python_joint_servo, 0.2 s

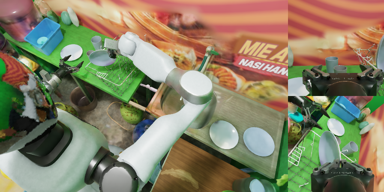R joints -149 -78 111 86 43 -21 -29, 510 244 522, 21 72 -66, 79 28 55, 6. L joints 101 -81 -71 -117 -25 7 28, 429 444 433, 100 0 -5, 0 -100 0, 102. Camera 28 -276 1224, 41 24 -88, 49 -87 0
right.servo_j([-2.600, -1.367, 1.934, 1.497, 0.748, -0.369, -0.508])
right.gripper.move(0.006)
left.servo_j([1.765, -1.419, -1.239, -2.038, -0.431, 0.129, 0.496])
left.gripper.move(0.102)

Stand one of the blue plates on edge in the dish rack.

right.servo_j([-2.626, -1.375, 1.918, 1.488, 0.735, -0.353, -0.493])
right.gripper.move(0.000)
